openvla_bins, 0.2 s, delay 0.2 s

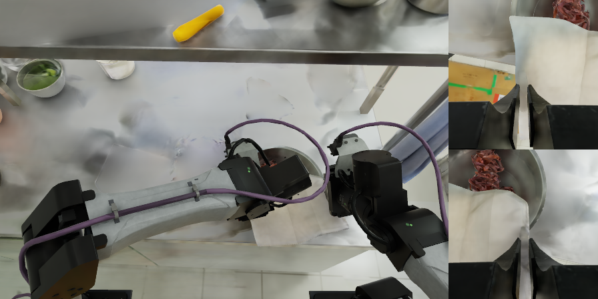R 236 96 669, -11 -24 97, 98 -19 7, 9. L 57 126 674, 2 5 100, 97 -23 -1, 9. Camera 843, -1 -48 -88

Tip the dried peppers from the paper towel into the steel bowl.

83 118 135 125 133 138 0 83 113 137 126 132 141 0
